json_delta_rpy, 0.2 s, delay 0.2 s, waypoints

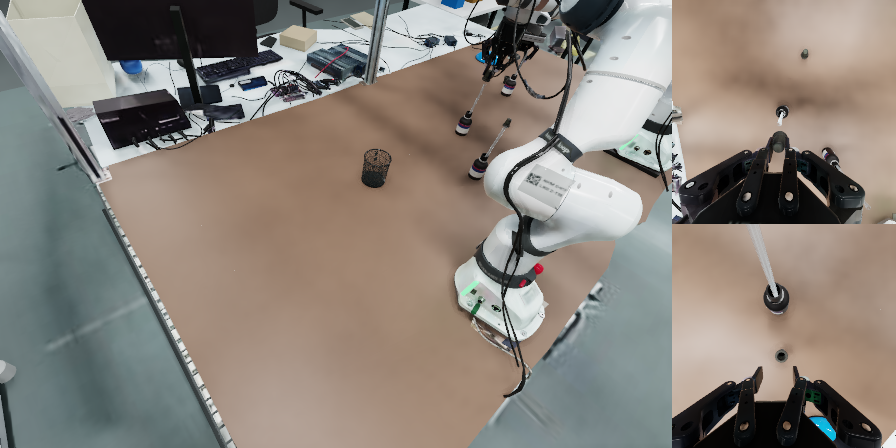R 617 -606 96, 0 -1 -100, 86 51 -1, 51. L 455 -11 263, 7 -1 -100, -100 -1 -7, 21. Camera -57 1143 755, 46 -46 -76, -63 -77 8

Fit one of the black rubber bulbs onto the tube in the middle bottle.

{"right": {"position": {"x": -0.4, "y": 4.0, "z": -8.5}, "rotation": {"roll": 0.0, "pitch": -0.1, "yaw": 0.1}}, "left": {"position": {"x": 1.4, "y": -8.9, "z": -4.9}, "rotation": {"roll": 0.1, "pitch": 0.0, "yaw": 0.1}, "grip": 0.00}}
